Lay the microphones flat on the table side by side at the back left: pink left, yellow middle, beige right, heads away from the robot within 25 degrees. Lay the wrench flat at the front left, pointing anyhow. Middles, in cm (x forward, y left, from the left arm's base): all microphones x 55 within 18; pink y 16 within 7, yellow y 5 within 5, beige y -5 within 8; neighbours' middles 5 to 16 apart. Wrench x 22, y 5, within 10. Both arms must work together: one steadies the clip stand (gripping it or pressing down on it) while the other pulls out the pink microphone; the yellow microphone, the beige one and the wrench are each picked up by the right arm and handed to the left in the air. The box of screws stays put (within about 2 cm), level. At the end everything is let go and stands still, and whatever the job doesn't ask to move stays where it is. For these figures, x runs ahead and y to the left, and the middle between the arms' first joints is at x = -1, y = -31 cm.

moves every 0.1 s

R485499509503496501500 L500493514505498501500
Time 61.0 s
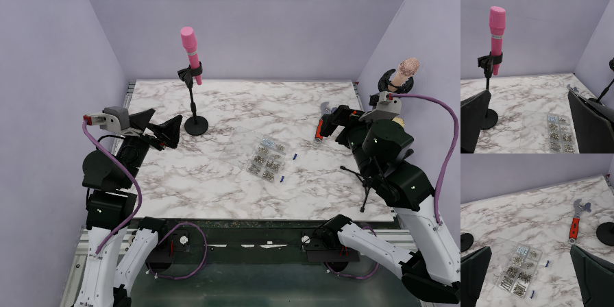C559 R575633363502514599598520495087 L459618356535473590588476459087

R470498519506492502500 L500487527509496502500
R452507529506487501500 L501490549510494504500
R440514537506484500500 L502495564510492505500
R433520539506482499500 L503500571509491505500
R430521538507482499500 L504500572510491505500
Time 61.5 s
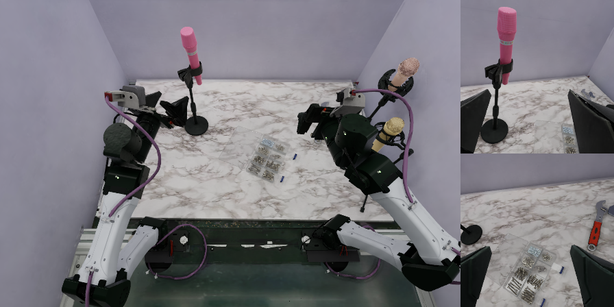C559 R559643374489516598598517508087 L461623378531475592591480464087

R429518535508481500495 L504496568513491505500
R429515534510481501495 L504492566515491505500
R430514532511481502493 L504495564515491505500
R431514531512482503500 L505495563515492505500
R430515529512481503494 L505491556516493504500
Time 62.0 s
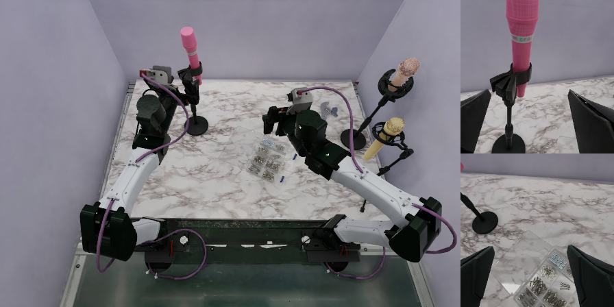C559 R534659388470517594595511529080 L464639409526479594595488472087

R430517528512481503500 L505486552516493503500
R430519526512481503493 L504478540516495502500
R430519525513481503495 L504473531516496501500
R431521523513481503493 L502466516515497500500
R431519523514481504500 L501463505514498499500
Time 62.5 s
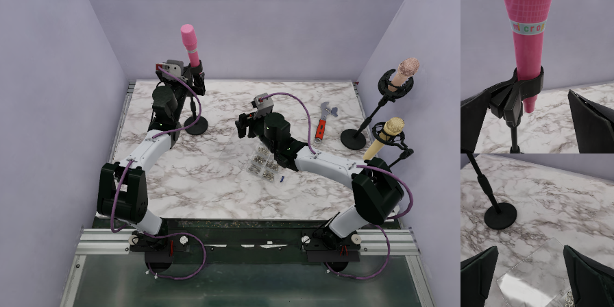C559 R511681399452518586588507548071 L466646425523477595597494475087

R431515524515481505494 L500464498511498499500
R429509525516481507500 L500466496510499499500
R430509526515482507500 L501468497509499499500
R431513527514483506500 L501469497509499499500
R436511528512486505500 L501472497508500499500
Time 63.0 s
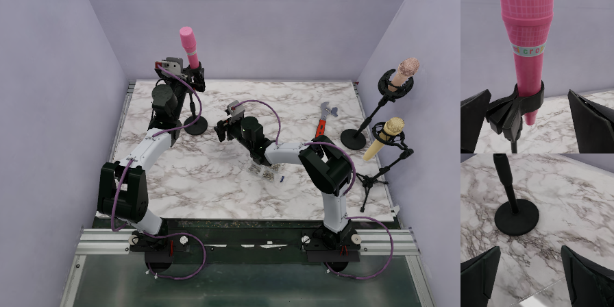C559 R489701410437515576577503563066 L466640425522471593597495476087

R440507529511489505500 L500481497506500499500
R450490526510492506500 L499493498
R458475524511494507500
R472469514509496507500
R482472507507497505500 L500502499
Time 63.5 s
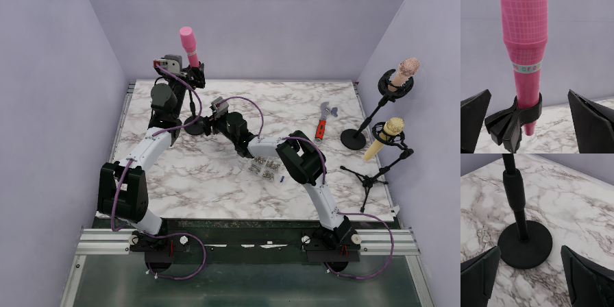C559 R475704420432507573573501568066 L466636425521467592597495476087

R490482500505498503500 L500502499
R492487499504498502500 L500502499
R492487499504498502500 L500502499
R492487499504498502500 L500502499
R492488499504498502500 L500502499
R493490499503498502500 L500502499
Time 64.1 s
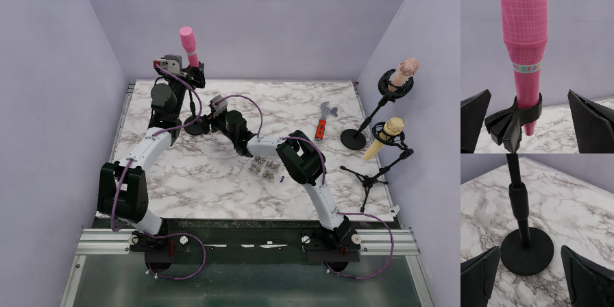C559 R473701421431505572572500570066 L466636425521467592597495476087

R496494499 L500502499
R499497500 L500502500
L500502500
L500502500
L500502500
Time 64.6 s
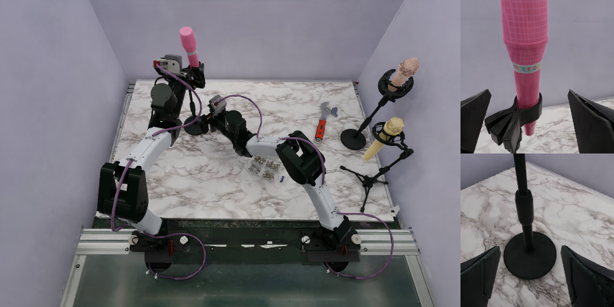C559 R472699420430503571571500570066 L466636425521467592597495476087

L500502500
L500502500
R501502501 L500502500
L500502500
L500502500
L500502500
